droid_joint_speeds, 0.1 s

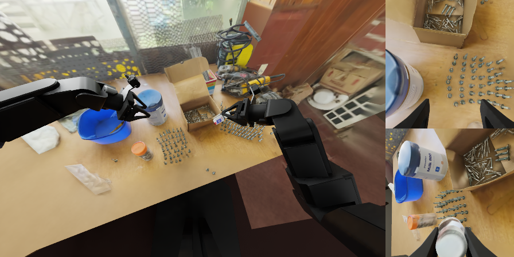R joints -12 27 19 -127 -72 -46 66, 476 -109 231, 41 70 -58, 8 -66 -75, 26. L joints 50 -65 -65 109 72 -22 -45, 494 210 231, 26 -58 -77, -89 -45 5, 50. Torso joints 60. Base. Camera 217 26 568, 50 -1 -87, -1 -100 1

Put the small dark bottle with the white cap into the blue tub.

[0.00, -0.33, 0.20, -0.07, 0.01, -0.05, -0.18, 1.00, -0.01, 0.22, 0.03, 0.28, 0.00, 0.15, 0.00, 0.46, 0.000, 0.000, 0.000, 0.00]
